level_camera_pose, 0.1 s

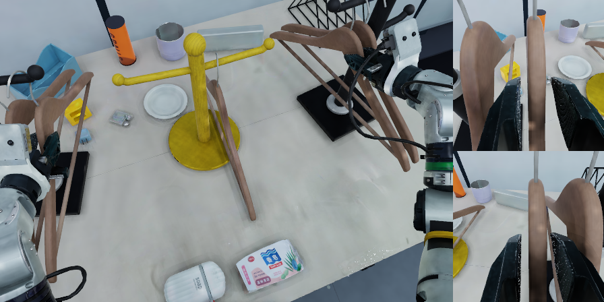R 238 461 475, -50 28 82, 86 4 51, 24. L -287 458 293, -9 30 95, 100 3 9, 24. Camera 697, 0 86 50, 100 0 0
R559615369450528582586504551024 L428614323491530595600503509024

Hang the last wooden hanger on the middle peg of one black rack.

R560617369451530582586504550024 L428615323490531595600503509024
